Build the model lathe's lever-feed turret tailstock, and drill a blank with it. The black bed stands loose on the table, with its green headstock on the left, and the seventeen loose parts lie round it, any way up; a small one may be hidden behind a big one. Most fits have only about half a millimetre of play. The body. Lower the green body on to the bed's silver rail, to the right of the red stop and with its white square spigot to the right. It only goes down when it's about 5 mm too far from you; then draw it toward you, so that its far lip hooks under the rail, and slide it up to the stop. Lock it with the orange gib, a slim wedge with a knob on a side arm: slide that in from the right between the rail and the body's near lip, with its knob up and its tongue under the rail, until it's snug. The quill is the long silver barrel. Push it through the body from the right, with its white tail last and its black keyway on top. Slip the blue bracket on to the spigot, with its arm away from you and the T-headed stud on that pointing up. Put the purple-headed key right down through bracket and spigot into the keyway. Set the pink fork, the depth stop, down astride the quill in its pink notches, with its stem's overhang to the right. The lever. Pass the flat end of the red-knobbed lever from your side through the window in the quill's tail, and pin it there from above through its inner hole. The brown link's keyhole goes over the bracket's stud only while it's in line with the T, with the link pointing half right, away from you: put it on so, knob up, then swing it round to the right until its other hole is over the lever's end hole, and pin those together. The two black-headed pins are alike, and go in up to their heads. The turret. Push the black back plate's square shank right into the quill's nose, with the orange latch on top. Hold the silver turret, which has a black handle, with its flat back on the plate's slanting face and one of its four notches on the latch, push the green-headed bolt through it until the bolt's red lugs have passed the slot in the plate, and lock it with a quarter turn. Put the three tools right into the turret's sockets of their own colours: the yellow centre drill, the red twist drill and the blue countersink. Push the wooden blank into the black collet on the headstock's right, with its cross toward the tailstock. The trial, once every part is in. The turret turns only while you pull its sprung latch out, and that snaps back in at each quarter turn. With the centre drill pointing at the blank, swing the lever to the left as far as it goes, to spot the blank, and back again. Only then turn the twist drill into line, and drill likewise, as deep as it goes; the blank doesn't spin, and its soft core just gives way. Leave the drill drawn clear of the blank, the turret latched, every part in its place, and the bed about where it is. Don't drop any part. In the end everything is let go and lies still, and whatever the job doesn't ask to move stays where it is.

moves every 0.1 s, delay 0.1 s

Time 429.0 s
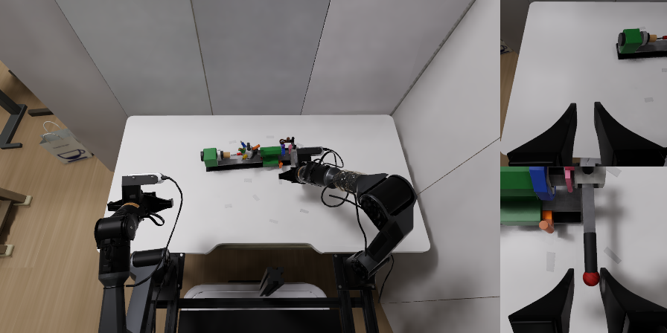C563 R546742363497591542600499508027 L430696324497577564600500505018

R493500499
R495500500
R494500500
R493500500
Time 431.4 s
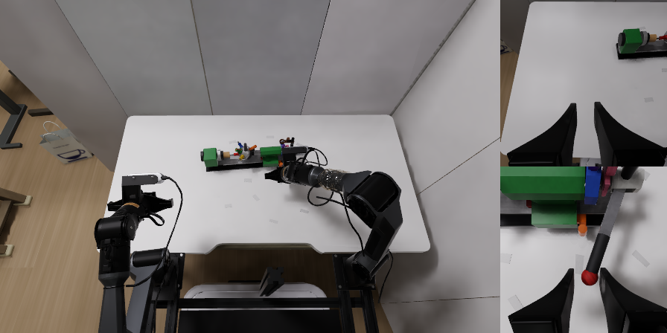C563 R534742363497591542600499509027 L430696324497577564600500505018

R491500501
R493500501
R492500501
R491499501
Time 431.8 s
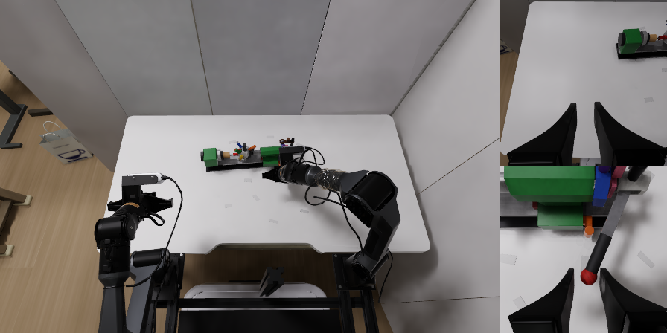C563 R532742363497591542600499509027 L430696324497577564600500505018

R492499501
R494499501
R495498501
R495498500
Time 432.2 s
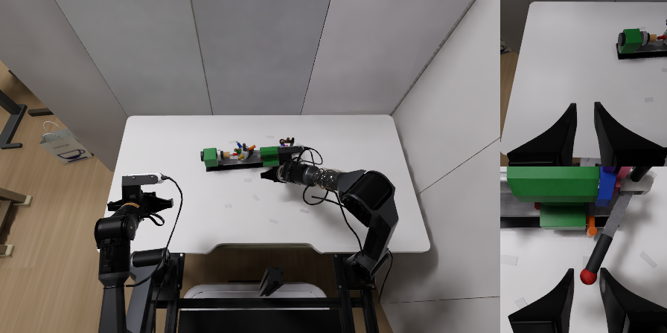C563 R531743363498591541600498509027 L430696324497577564600500505018

R495498500
R495498500
R496498501
R496498501
R496499500
R496499501
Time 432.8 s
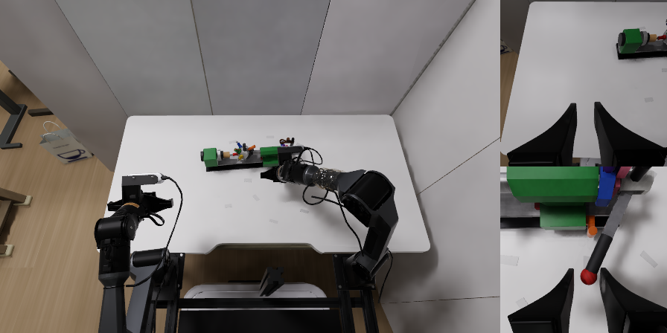C563 R531743363498591541600499508027 L430696324497577564600500505018

R497499501
R497499501
R497499501
R497499500
R497499500
R497499501
R498499500
R498499500
R500500500500500500500
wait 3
R504500500
R508500500
R516500499
R525500498501500500500
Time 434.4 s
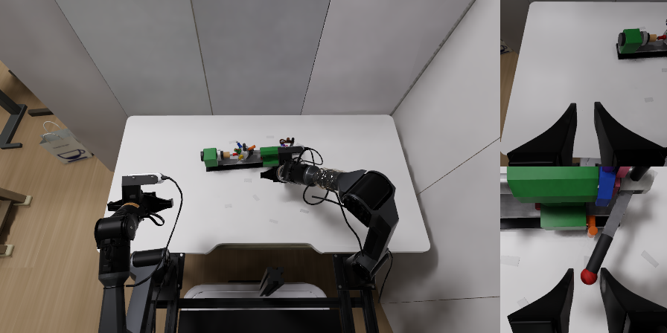C563 R531743363497591541600500508028 L430696324497577564600500505018

R536501498
R546503497500501496500
R554505497498502494500
R557506497498502493500
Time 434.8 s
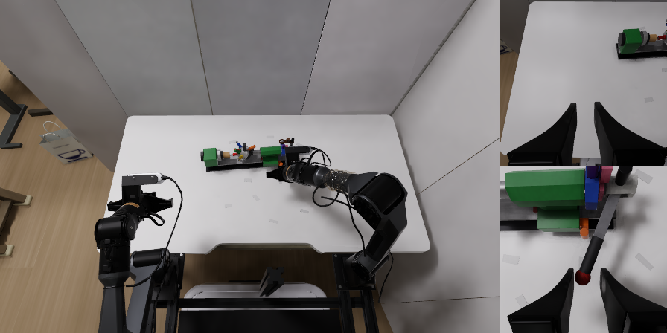C563 R536741364490589544599506510028 L430696324497577564600500505018

R556506498497502493500
R556507499497503493500
R553508499496503493500
R549509498496503494500
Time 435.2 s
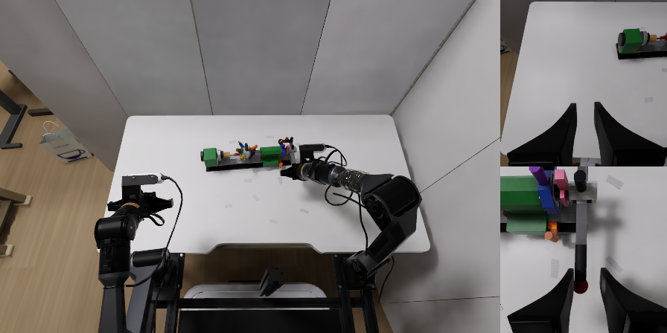C563 R548740366491589545599505511028 L430696324497577564600500505018

R542508497496502494500
R536508496495503494500
R528508494495503494500
R521508492495503495500
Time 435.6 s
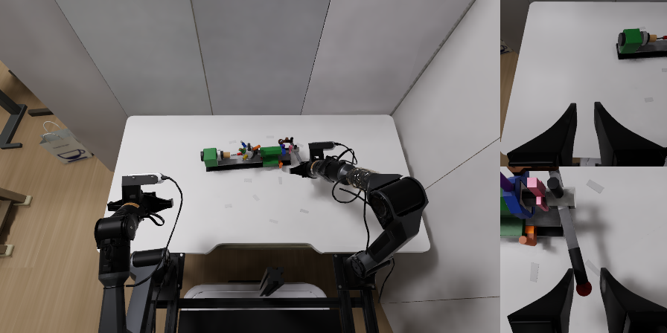C563 R555741368491589545599504511028 L430696324497577564600500505018

R519508491495503495500
R518508491495503495500
R518508491495503495500
R518508491495503495500
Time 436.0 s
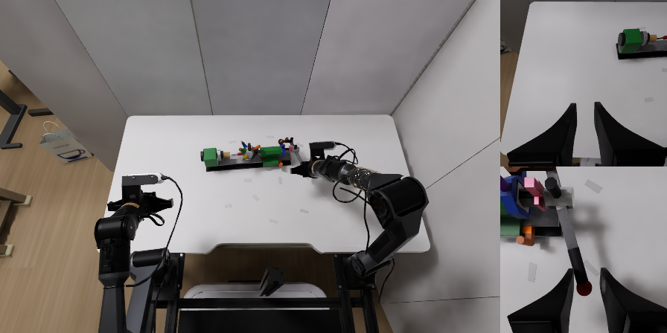C563 R556741368491589545599504512028 L430696324497577564600500505018

R518508491495503495500
R518508491495503495500
R517507491495503496500
R513506492496503497500
R509505493497502497500
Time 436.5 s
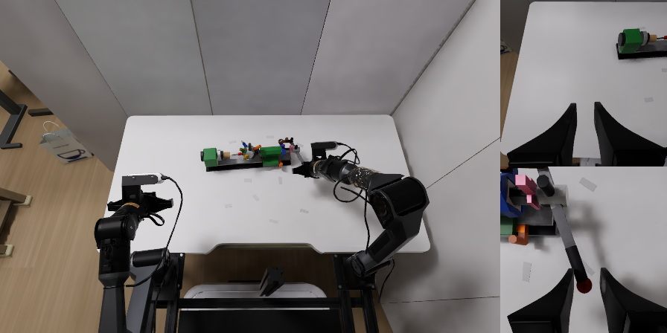C563 R558741368493589544599503510028 L430696324497577564600500505018

R506504495498501498500
R505503496
R504503497
R503503498
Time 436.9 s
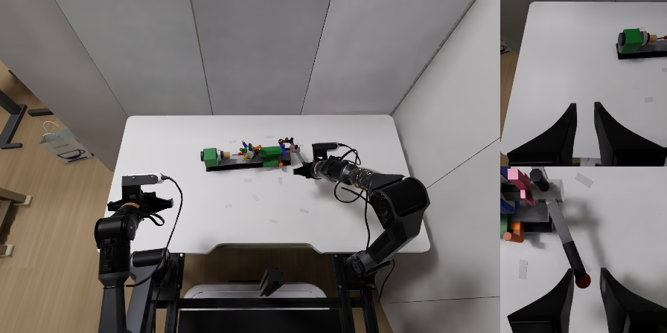C563 R559741367494590543600502509028 L430696324497577564600500505018

R502502498
R502502498
R502502499
R502502499
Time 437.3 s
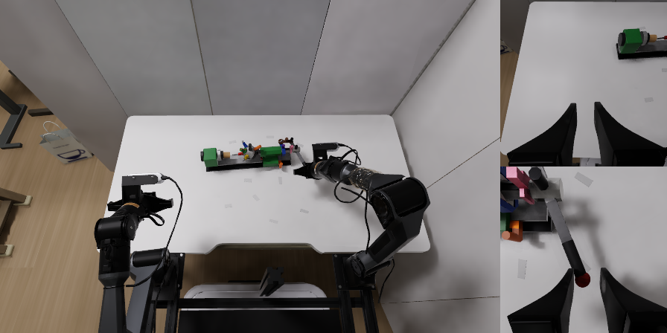C563 R559742367495590543600501510028 L430696324497577564600500505018

R502501499
R501501499
R501501499
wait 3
R501496497
R501491494
R501481490
R499472489
R499463486501500501500
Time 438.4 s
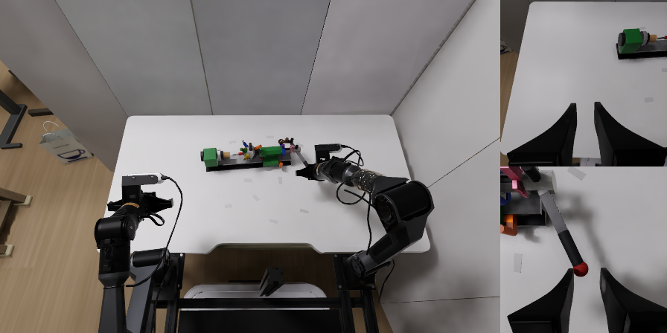C563 R561740364497591541600500508028 L430696324497577564600500505018

R496455488503500503500
R498451488505500504500
R502450486505500503500
R506454487505500503500
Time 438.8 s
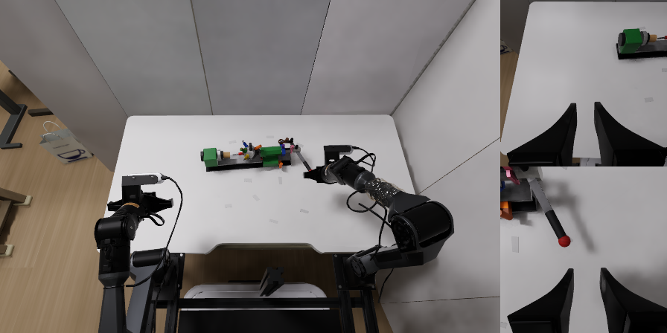C563 R567729355502593536600497502028 L430696324497577564600500505018

R509459488505500503500
R508465493506500503500
R506470497506499503500
R499478503507498503500
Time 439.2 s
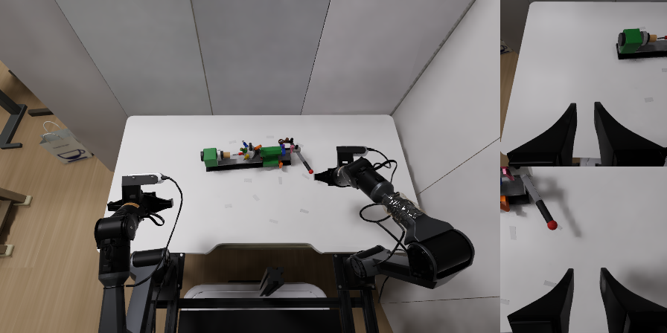C563 R574719347504594535600496499028 L430696324497577564600500505018

R494483508507497504500
R490486511507497504500
R490488512507497503500
R490487512508497503500
